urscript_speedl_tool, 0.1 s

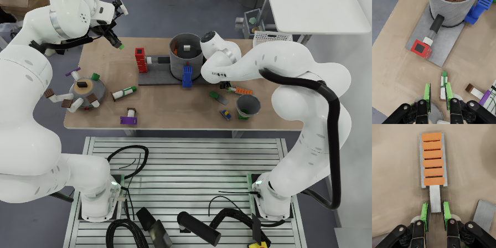R 242 989 679, 42 90 -10, -21 -1 -98, 21. L -264 707 696, 29 93 22, 55 3 -83, 22. Camera 1009, 2 91 43, 100 -2 0

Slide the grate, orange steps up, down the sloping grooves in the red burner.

speedl(in_tool([-0.002, 0.000, 0.002, 0.00, 0.00, 0.00]), a=5) # right
rq_move(255) # right
speedl(in_tool([0.000, 0.000, 0.000, 0.00, 0.00, 0.00]), a=5) # left
rq_move(189) # left
